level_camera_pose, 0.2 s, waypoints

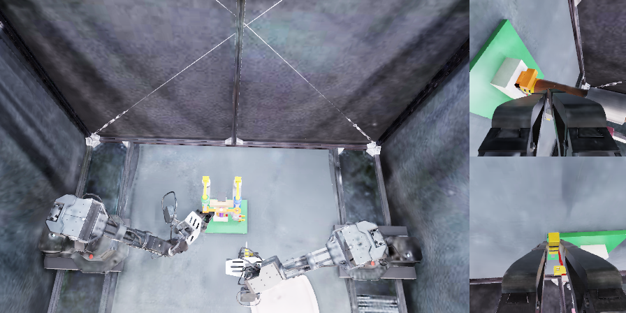R 74 1187 181, -2 88 48, -100 -2 0, 10. L -52 1154 314, 57 48 67, 31 -88 37, 0. Camera 1256, 2 90 42, 100 -3 0
R519797295498588548400498500010 L487788329557548567531412537000

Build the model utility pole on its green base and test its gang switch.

R516798312499587549400499501000
